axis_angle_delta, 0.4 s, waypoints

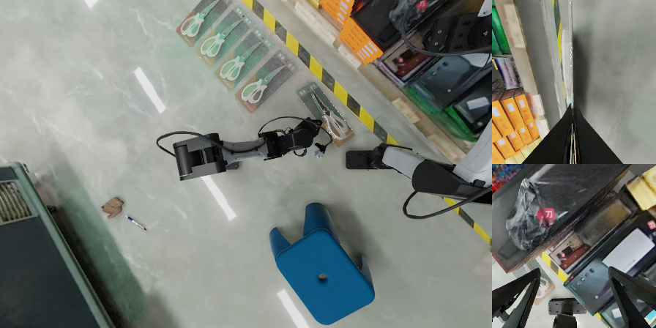R 278 -356 307, 44 0 -90, -1 -100 0, 98. L 135 -106 65, 45 -69 -57, -32 47 -82, 3. Camera 23 -4 853, -4 21 -98, -2 -98 -21

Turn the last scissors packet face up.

right position: 0.0 0.0 0.0
left position: 1.1 0.4 0.2; rotation: -0.33 -0.54 0.78 4.4; gripper: 0.0
